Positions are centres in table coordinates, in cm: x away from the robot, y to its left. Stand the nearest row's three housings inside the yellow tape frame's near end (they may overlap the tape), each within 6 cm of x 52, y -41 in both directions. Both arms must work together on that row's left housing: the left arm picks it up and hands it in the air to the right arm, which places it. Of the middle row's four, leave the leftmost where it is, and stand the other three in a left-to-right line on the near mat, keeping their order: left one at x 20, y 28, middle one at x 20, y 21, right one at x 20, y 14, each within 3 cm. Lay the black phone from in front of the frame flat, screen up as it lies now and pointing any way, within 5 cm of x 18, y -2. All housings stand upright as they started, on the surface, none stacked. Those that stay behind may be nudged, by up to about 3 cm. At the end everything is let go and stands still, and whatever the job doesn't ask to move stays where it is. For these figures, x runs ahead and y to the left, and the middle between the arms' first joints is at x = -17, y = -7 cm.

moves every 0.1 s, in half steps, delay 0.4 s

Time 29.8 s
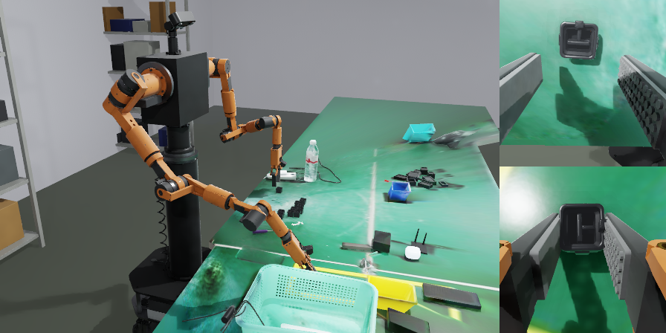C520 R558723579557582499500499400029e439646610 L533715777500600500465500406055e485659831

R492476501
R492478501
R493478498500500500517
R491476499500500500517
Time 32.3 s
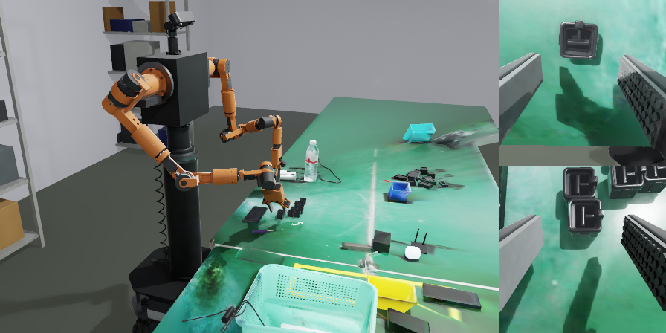C520 R531715699520582553594499465055e439652637 L533715777500600500465500406055e485659831

R506520511
R508524510
R507524512502498499500
R505516509
R503512509
R504512511
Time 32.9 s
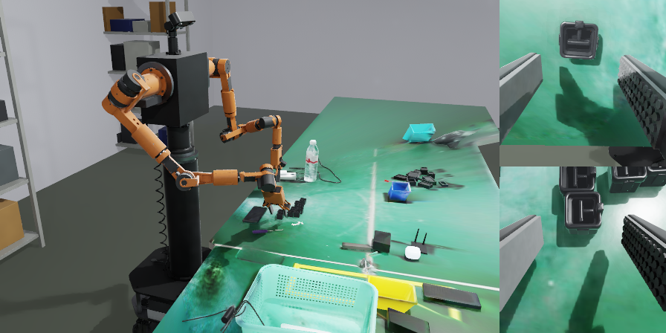C520 R532719699520583553594500465055e440652638 L533715777500600500465500406055e485659831

R502508506500498500465
R501502502500498500465
R501500502500500500475
R500500500500500500494
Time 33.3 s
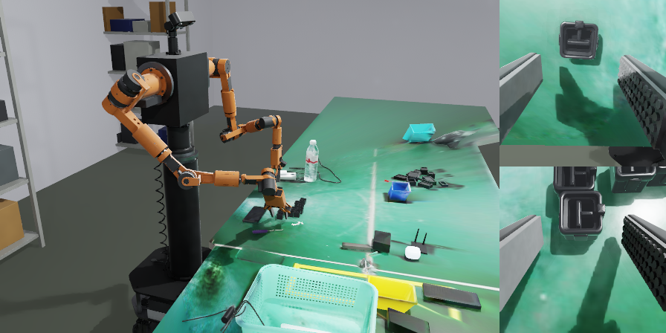C520 R533723701520582554594500465055e441651639 L533715777500600500465500406055e485659831

R500500500500500500494
R500500500500500500494
R499488496500500500504
R498476494
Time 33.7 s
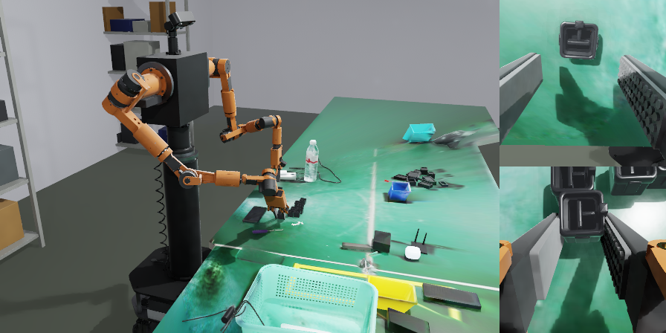C520 R534723701520582554594499466027e442651640 L533715777500600500465500406055e485659831

R499474492
R498474490
R497474491
R497476491
R497476492e501498480
